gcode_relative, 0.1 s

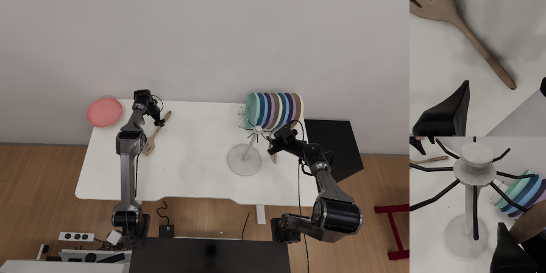R 342 -247 274, 63 39 -67, 62 -77 14, 20. L 539 284 83, 13 -16 -98, 90 43 5, 99. Camera -113 41 1141, 46 -1 -89, 3 -100 2

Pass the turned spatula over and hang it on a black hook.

T1 G91 G1 X0.3 Y1.5 Z-0.6 A0.0 B0.0 C0.0 S0.0
T2 G91 G1 X0.0 Y0.0 Z0.0 A0.0 B0.0 C0.0 S99.8
